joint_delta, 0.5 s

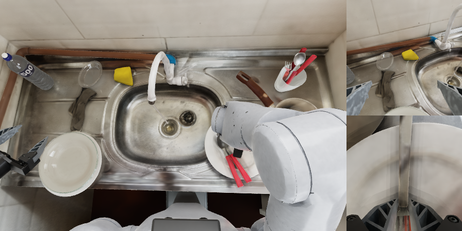R joints -126 98 101 -124 -67 -31 -18, 267 -216 25, -11 -36 -93, -95 30 0, 10. L joints 3 52 -23 -124 -75 41 -52, 253 403 285, 76 -29 -58, -37 -93 -1, 83. Camera 157 1 837, 26 5 -97, 0 -100 -6

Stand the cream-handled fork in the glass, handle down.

R547496511494483484456490
